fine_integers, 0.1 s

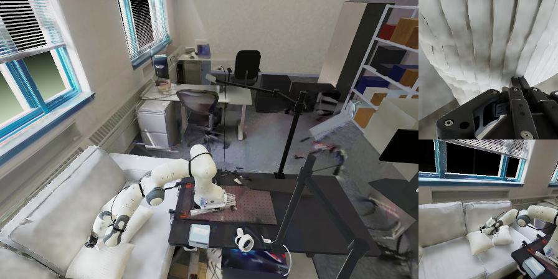R 740 256 112, 46 15 -88, 44 82 37, 0. Camera -103 888 1506, 6 -81 -59, -100 -7 0
73970,25642,11204,7428,25953,3905,45

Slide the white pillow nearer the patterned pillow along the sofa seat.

73001,28157,11083,7264,26042,4126,8
